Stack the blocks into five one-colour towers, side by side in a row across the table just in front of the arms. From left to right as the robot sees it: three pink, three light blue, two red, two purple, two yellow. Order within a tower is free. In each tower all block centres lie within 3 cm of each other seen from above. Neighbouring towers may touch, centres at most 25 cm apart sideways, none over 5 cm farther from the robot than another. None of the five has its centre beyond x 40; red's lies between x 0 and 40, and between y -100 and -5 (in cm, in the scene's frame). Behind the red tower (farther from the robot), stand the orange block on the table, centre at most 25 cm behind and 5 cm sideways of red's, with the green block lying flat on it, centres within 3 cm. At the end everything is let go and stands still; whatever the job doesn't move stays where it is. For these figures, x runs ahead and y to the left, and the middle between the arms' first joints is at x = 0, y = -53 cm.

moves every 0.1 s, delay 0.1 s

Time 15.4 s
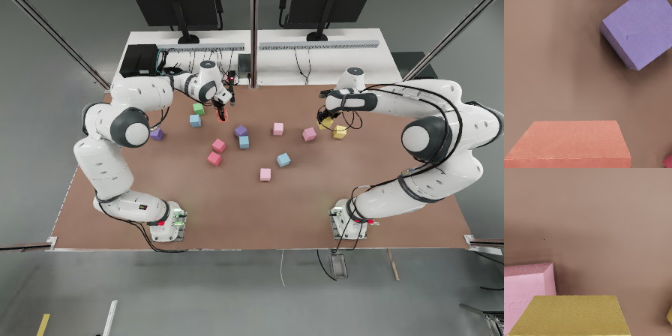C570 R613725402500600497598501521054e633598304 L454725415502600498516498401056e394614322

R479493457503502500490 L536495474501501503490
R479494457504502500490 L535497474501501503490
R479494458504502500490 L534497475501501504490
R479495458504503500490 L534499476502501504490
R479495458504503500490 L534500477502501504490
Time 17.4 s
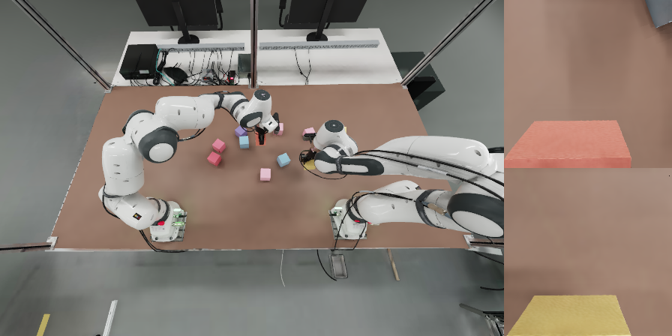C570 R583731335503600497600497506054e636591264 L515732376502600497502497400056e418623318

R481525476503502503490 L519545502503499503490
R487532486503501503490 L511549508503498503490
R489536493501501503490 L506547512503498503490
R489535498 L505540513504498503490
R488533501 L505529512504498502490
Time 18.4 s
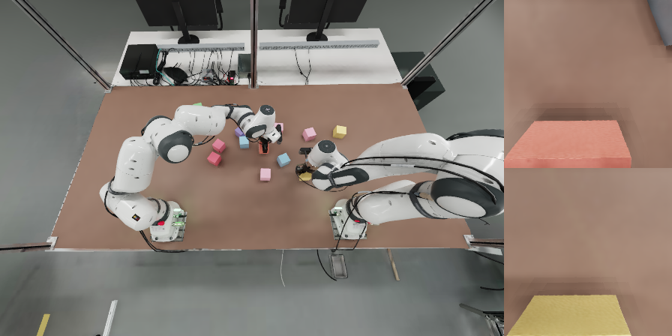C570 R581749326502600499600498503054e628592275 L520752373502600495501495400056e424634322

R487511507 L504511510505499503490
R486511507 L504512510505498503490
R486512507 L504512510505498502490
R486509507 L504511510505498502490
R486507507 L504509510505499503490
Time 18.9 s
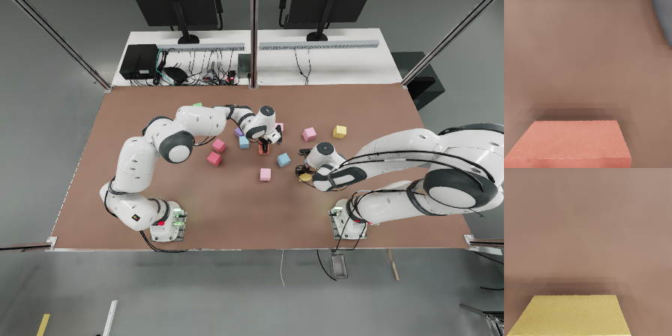C570 R581752326502600500600498503054e626592280 L520754373502600495501495400056e425635322

R486504507 L503507509505499503490
R485502508 L503506509505499503490
R486502508 L503506509504499503490
R486502508 L503506509504499503490
R486502507 L503506509504499503490
R486502507 L503506509504499503490
R486502507 L503506509504499503490
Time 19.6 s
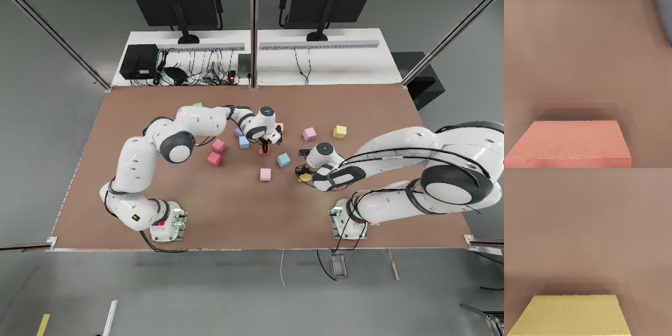C570 R581753326502600499600498503054e626593282 L520754373502600496501496400056e425636322

R486502507 L503506507504499503490
R486502507 L502504504502499502490
R488502506 L500502502
R492502504 L498500502
R496502502 L497499502
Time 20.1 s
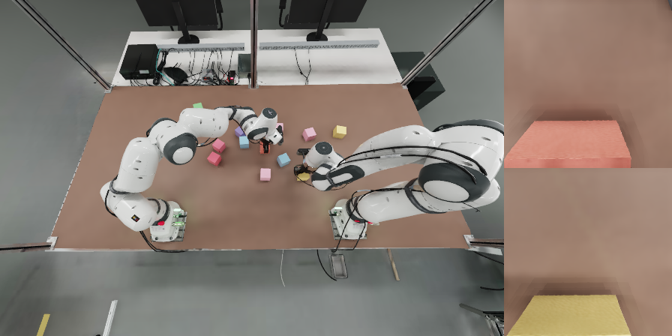C570 R579753327500600500600500503054e625593283 L522756375500600499502499400056e427638322

R498501501 L497499501
L497499501
L497500500
L497500500
L498500500
L498500500
L498499500
R500499500501500500531 L498499500
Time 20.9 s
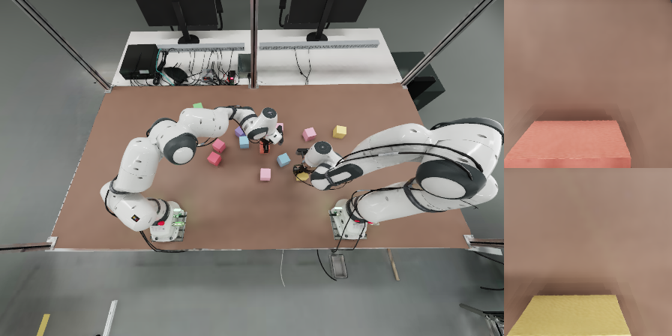C570 R578754327500600499600500503054e624593285 L521756375500600499502499400056e427638322

R501499500501500500531 L498499500
R501499500500500500531 L498499500
R501500500500500500525 L498499500
R502500500500500500513 L498500500
hold
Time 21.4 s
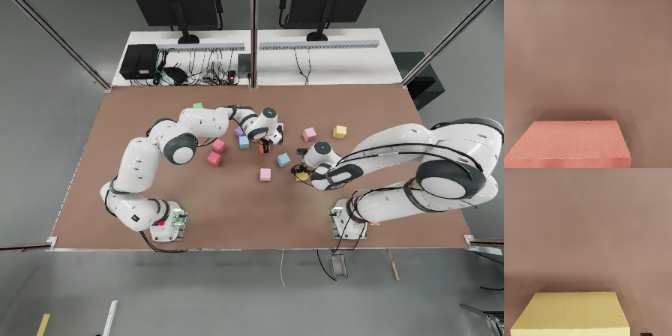C570 R578753328500600500600500503085e624593285 L521756375500600499502499400056e427638322

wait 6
R501491499
R501483499
R501468500
R501454500
R502445507 L499499500500500500530
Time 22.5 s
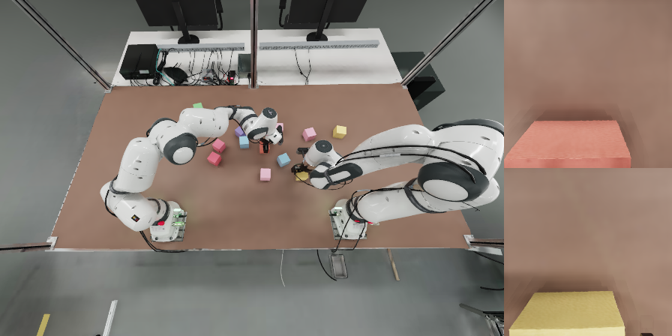C570 R578751328500600498600500502085e626593282 L521756375499600499502499400056e427638322

R505442514502497500500 L499499500500500500530
R509450524502496500500 L499499500500500500530
R512461531501495501500 L499499500500500500524
R512472537499495501500 L499491500500500500512
R514480541498495500500 L499483500
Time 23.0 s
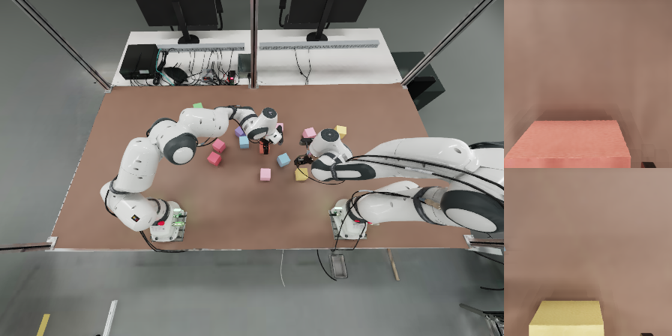C570 R580736336500600501600500506085e633591267 L521756375499600499502499400086e427638322

R515485545498494499500 L499468499
R514488546498494499500 L499455498
R512492546497493499500 L499448491
R511495546497493500500 L498446484
R511498547496493500500 L497456471
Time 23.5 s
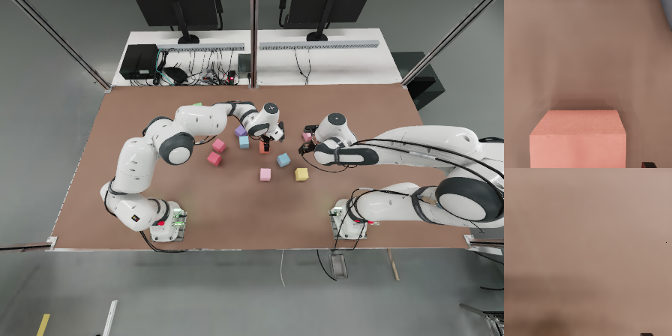C570 R586730352500600503599500511085e633591271 L522745376499600501502501400086e425633320

R511499548496493499500 L494467458498501499500
R512501548497493499500 L491479448497502499500
R511502549497493499500 L489486443497502500500
R511503548497493499500 L490489442497502499500
R512504548497493499500 L491491443
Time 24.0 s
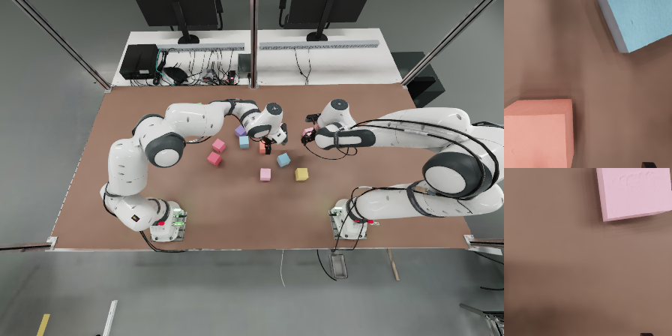C570 R591730370499600503598500518085e632592283 L522735364497600501500501400086e422624314

R512505549497493499500 L491493443
R513507549497493499500 L491494442498501498500
R512508548497494499500 L491496444
R511508544497494499500 L492497449499501498500
R508507536497495499500 L493498458
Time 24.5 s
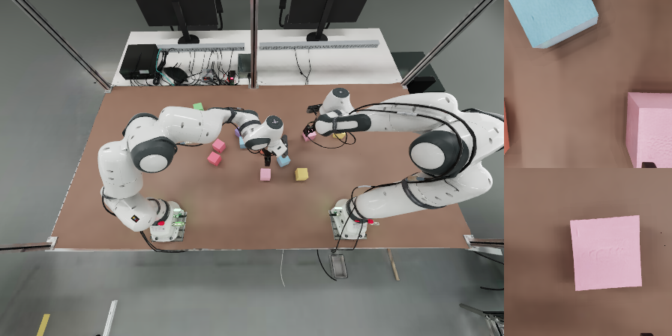C570 R596731387499600502597500524085e631595296 L521734345497600501497501400086e420617308

R506505527497495498500 L493498465
R504503519498496498500 L493498471
R503501513498496499500 L494498475498500498500
R502499510498497499500 L495498478498500498500
R503499508498497499500 L496497481498500497500
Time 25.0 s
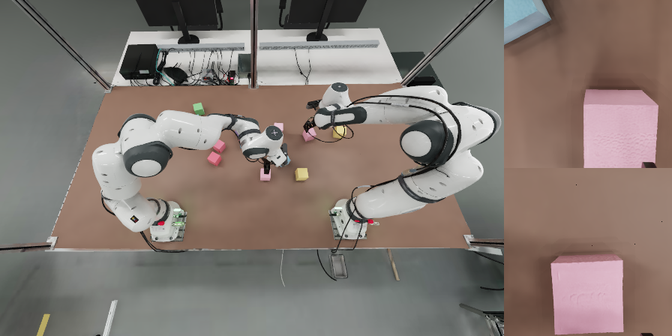C570 R597734395499600502596500527085e630598304 L520735335497600501495501400086e419614304

R503499507498498499500 L497497482498499497500
R503499507498497499500 L497496482498499498500
R503500507498497499500 L496496482
R503500507498497499500 L497496481
R503500506498498499500 L497496484
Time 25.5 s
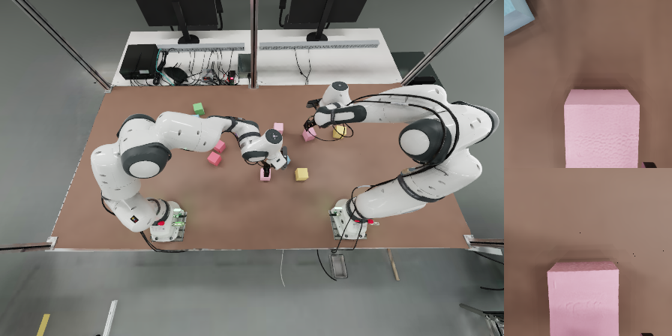C570 R598734397499600502596500528085e630598305 L520735331497600501495501400086e419613303

R503500504498498499500 L497496487498499497500
R502499503498498498500 L497495490499499497500
R502499502498498498500 L497495491498499497500
R502498502498498499500 L496495492
R501498502498498499500 L497495492
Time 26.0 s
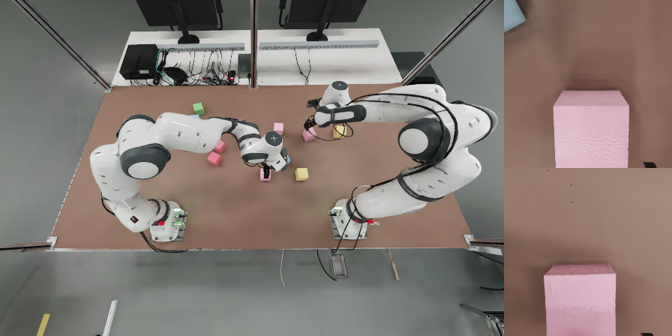C570 R598734398499600502596500528085e630599306 L520736330497600501494501400086e419612303

R501499502498498499500 L497495492
R501499502498498499500 L497495492
R501499502498498499500 L497495492
R501499502498498499500 L497495492
R501499502498498499500 L496495494
R501499502 L496496497
L497498499
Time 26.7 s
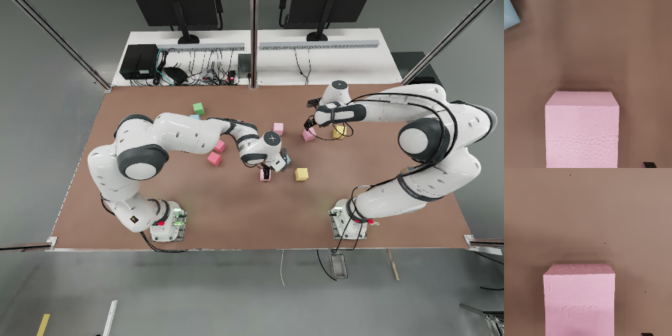C570 R599734398500600501596500529085e630599306 L519735328499600499496499400086e418611302

L498500501
L500501502
L501502503
L502502503
L502502503
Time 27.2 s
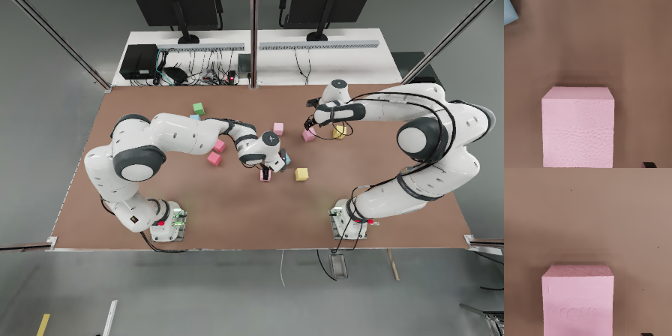C570 R599734398500600500595500530085e630599307 L518734327499600500496500400086e417610301

L502502502
L502502502
L502502501
L502502501
L503502501
L507512501
L511523501
L512536500
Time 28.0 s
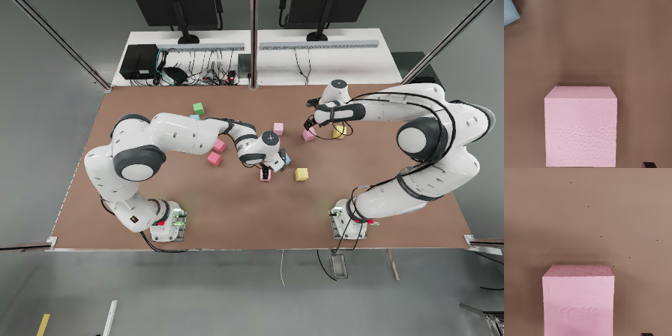C570 R599734398500600500595500530085e630599307 L518734328500600500496500400086e417610301

L513548500
L512553500
L511554502
L511546503
L511537504503499501500
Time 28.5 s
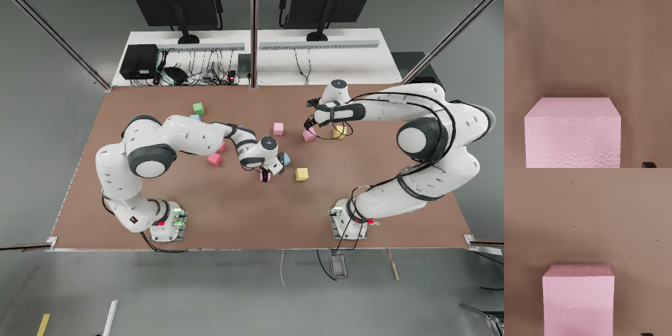C570 R599734398500600500595500530085e630599307 L519748327500600497495497400086e421615305

L512524504503499501460
L512514504503499501460
L512508504503499501460
L511507505504499501460
L510507504503499501460
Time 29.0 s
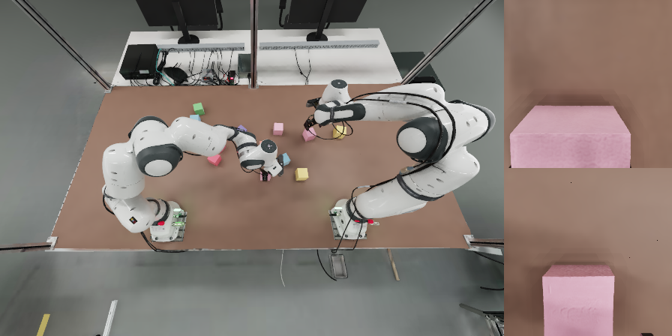C570 R599734398500600500595500530085e630599307 L519753327500600497496497400056e424619306

L509508504503500501460
L509508504503500501460
L509508504503500501460
L509508504503500501490
L509508504503500501490
L509508504503500501490
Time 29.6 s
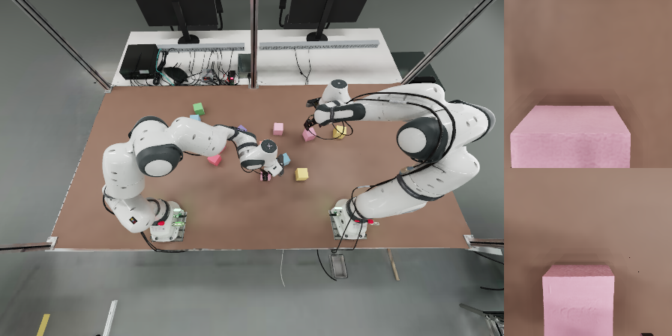C570 R599734398500600500595500530085e630599307 L520753327500600497496497400054e424619306

L508508503
L506500502
L504492501
L503471501
L500452500
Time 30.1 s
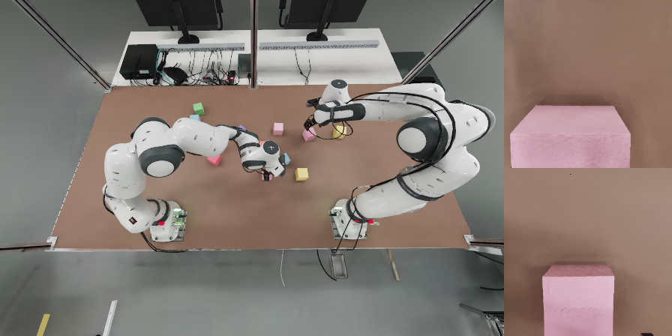C570 R599734398500600500595500530085e630599307 L522753328501600500495500400054e425619306

L498433498
L494419497
L490436496
L488458495
L488482494497501501490
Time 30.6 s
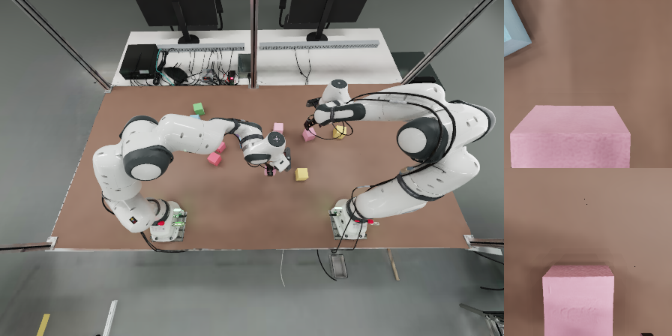C570 R599734399500600500595500530085e630599307 L525733330500600503497503400054e421613302

L488497492496501502490
L489502491495501502490
L490501492495501501490
L491500492496501501490
L492500493496501500490
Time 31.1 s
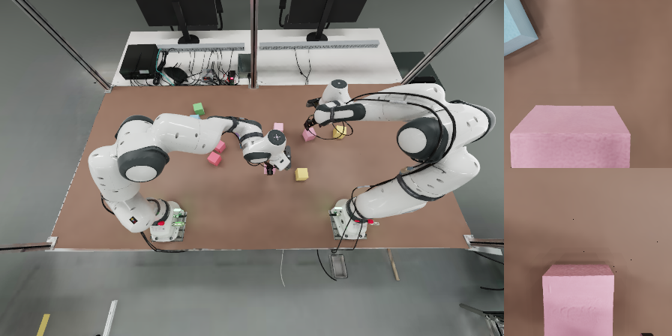C570 R599734398500600500595500530085e630599307 L524730330499600503497503400054e419611301

L492500493496501500490
L492500493496501500490
L492499493496501500490
L493499493496501500490
L493499494496501500490
L494498494497501500490
L495497494497501500490
L495497494
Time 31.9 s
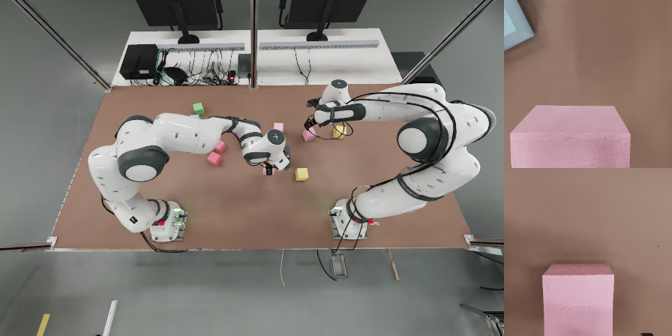C570 R599734398500600500595500530085e630599307 L523731329499600502497502400054e419611301

L495497494
L495497495
L495497495
L495498496
L495498496
L495498496
L495498496
L495498497
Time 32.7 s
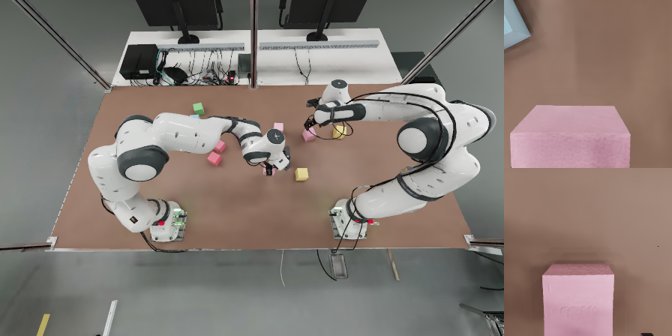C570 R599734398500600500595500530085e630599307 L523731329499600501497501400054e419611301

L495497498
L496497499
L497497499
L497496499
L497496499
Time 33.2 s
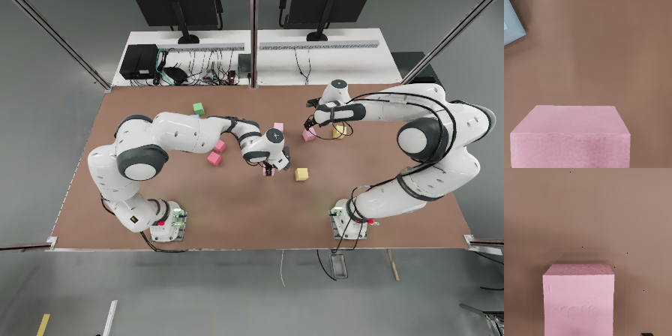C570 R599734398500600500595500530085e630599307 L522731328499600499496499400054e418611301

L497497499
L497497499
L497497499
L497496499
L497496500
L498496500
L498497500
L498498500
L498498500
L498498500
L498498500
L498499500
